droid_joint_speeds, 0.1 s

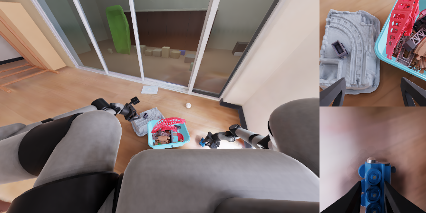R joints -14 42 -26 -51 -80 -62 -9, 353 -303 43, -1 48 -88, 65 67 36, 26. L joints -2 82 -14 -130 39 30 -32, 462 222 282, 34 -51 -79, -84 -54 -1, 65. Torso joints 40. Base. Camera 62 58 772, 70 0 -72, 0 -100 -1

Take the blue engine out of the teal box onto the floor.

[0.01, -0.20, 0.21, 0.16, -0.29, -0.04, 0.09, 1.00, 0.01, -0.01, 0.01, 0.00, 0.00, 0.01, -0.01, 0.27, 0.000, 0.000, 0.000, 0.00]
